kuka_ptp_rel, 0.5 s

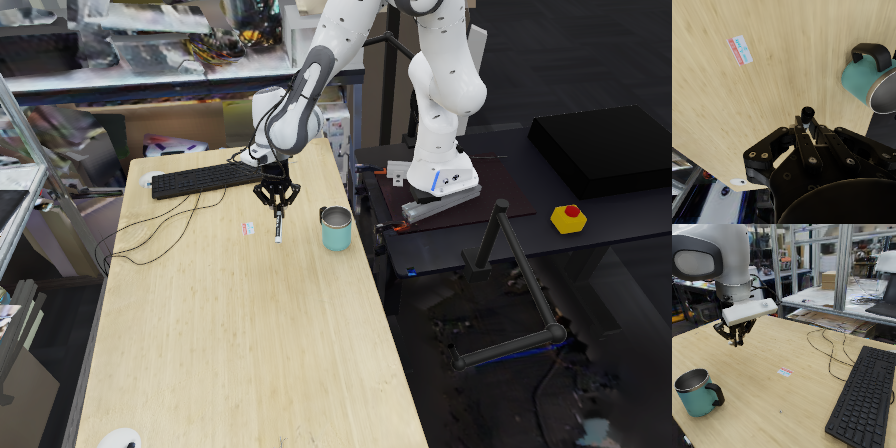R joints 18 15 -8 -138 42 153 -107, 485 106 153, 2 27 -96, -98 21 4, 16. Camera 504 1049 1050, -13 -69 -71, -98 19 0

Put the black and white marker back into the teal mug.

PTP_REL {A1 2.21, A2 -12.36, A3 0.22, A4 -7.15, A5 -35.85, A6 -9.09, A7 37.60}
GRIP(0.0)
